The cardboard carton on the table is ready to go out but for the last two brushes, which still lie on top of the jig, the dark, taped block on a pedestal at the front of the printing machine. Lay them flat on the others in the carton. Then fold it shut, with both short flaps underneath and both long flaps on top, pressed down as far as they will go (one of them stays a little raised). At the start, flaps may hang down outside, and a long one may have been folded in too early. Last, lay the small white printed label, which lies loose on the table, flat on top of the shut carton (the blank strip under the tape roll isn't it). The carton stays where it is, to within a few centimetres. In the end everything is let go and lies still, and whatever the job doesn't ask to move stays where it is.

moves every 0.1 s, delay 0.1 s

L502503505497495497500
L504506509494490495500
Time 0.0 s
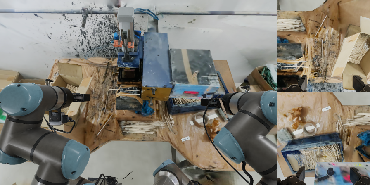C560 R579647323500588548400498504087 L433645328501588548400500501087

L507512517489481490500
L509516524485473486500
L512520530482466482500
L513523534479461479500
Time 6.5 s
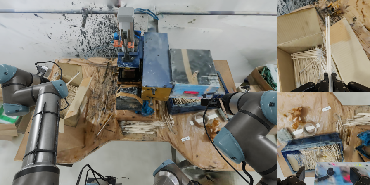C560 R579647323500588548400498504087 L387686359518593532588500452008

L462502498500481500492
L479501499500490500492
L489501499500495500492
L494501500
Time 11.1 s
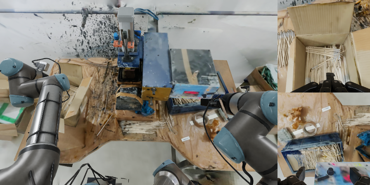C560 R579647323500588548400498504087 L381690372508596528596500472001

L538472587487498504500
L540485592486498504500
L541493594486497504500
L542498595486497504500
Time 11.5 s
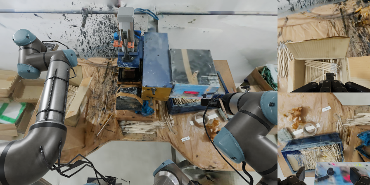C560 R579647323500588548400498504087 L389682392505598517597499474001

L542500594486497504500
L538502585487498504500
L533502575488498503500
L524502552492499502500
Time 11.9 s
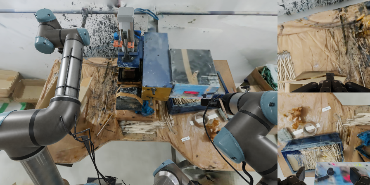C560 R579647323500588548400498504087 L398681412502600507597500476001

L515502533495499502500
L508501517497499501500
L504501508
L502500504
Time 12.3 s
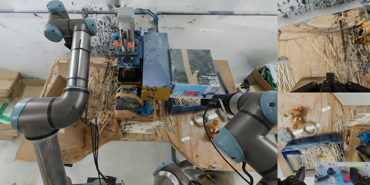C560 R579647323500588548400498504087 L404682425500600500597500477001

hold
hold
hold
hold
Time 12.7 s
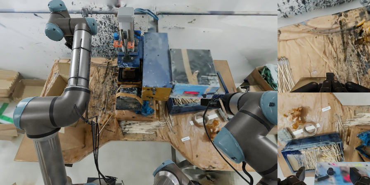C560 R579647323500588548400498504087 L404682426500600500597500477001

hold
hold
L499517497
L499534494
L498543489
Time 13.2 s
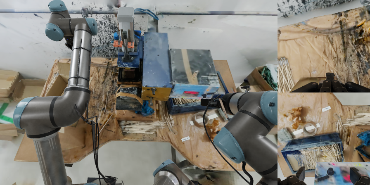C560 R579647323500588548400498504087 L404683426500600499597500477001

L497546486
L496541483
L496535481
L496527480
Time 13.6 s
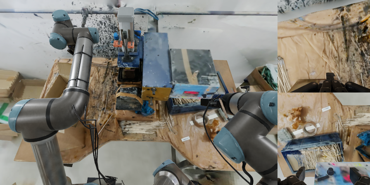C560 R579647323500588548400498504087 L404694423500600499597500477001

L495521479
L494503477
L493487475
L491473466
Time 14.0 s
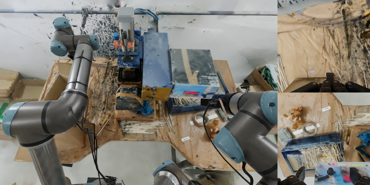C560 R579647323500588548400498504087 L403700419500600499597500477001

L489464457
L485468443
L483475432
L482492426
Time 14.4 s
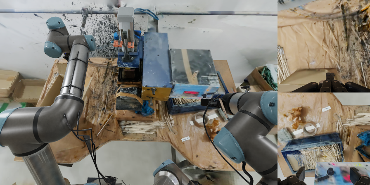C560 R579647323500588548400498504087 L400693408500600500597500477001

L482507424
L485527431
L487543439
L491554455
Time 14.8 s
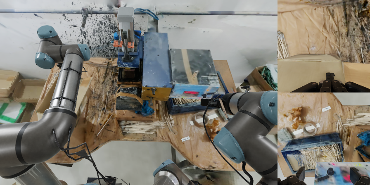C560 R579647323500588548400498504087 L396693391500600500597500477001

L495560468
L498551483
L500540493
L500520498
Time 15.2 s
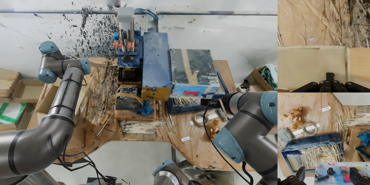C560 R579647323500588548400498504087 L395706382500600500597500477001

L500505500
L500483496503496502500
L500466492505492503500
L501458474511483506500
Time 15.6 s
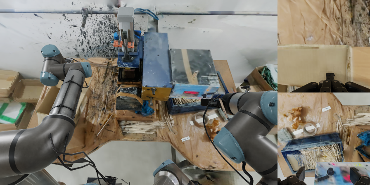C560 R579647323500588548400498504087 L395710382500600500597500477001

L503456456515475509500
L504469442520468512500
L504483433522463513500
L504492431524460514500
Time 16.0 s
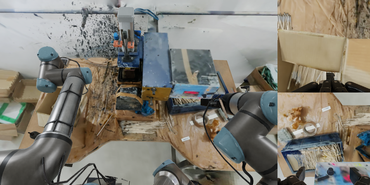C560 R579647323500588548400498504087 L395699373491599510600509497001

L503498431525459514500
L503499432526458515500
L503499433526458515500
L502499433527458515500
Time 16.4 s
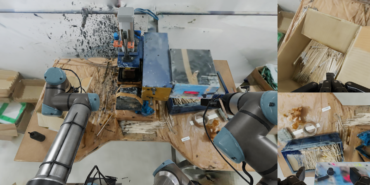C560 R579647323500588548400498504087 L396698359476594522594517528001

L502499433527458515500
L502499433527458515500
L502499433527458516500
L502501432527458516500
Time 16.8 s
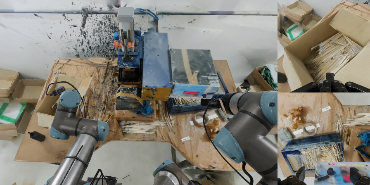C560 R579647323500588548400498504087 L397698340452583529572518567001

L502502431527458516500
L502517432524463515500
L502530433522467513500
L501554449517475510500
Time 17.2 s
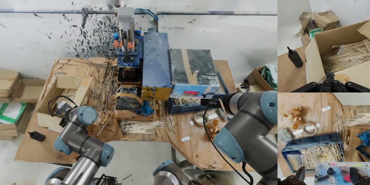C560 R579647323500588548400498504087 L398699327435572526547511588001

L500573465513482508500
L499565481508489505500
L499551492505494503500
L499532497503497502500
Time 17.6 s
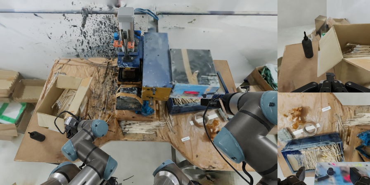C560 R579647323500588548400498504087 L398714315425563520527501596001

L499518499
L499509500
L500504500
hold
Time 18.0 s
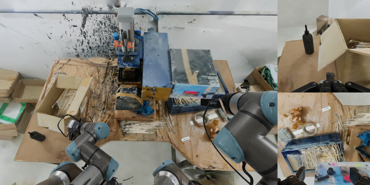C560 R579647323500588548400498504087 L398720315424562520525500597001

hold
hold
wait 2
L493513501
L487526503
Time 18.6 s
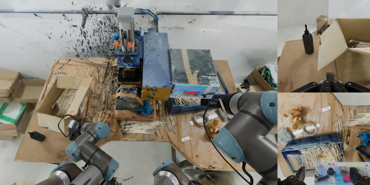C560 R579647323500588548400498504087 L398720315424561520525499597001

L479531504
L474531505
L474521505
L475511505
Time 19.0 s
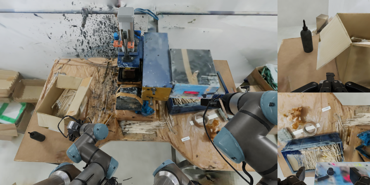C560 R579647323500588548400498504087 L394726316424561520526499597001

L477504505
L478501505
L480500505
L482500504
